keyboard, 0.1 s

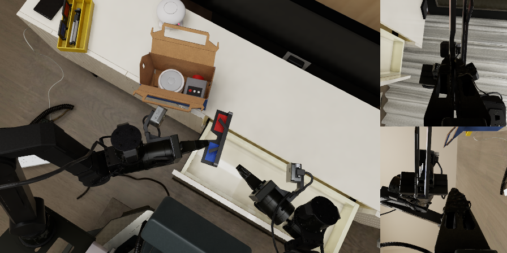R 114 658 18, -68 11 73, 7 99 -8, 0. L 36 626 72, 97 14 21, 13 -99 6, 5. Camera 869, 0 98 18, 100 0 0

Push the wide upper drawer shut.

R> f1 s1 l1 L> a5 r2 w6 q1 x5
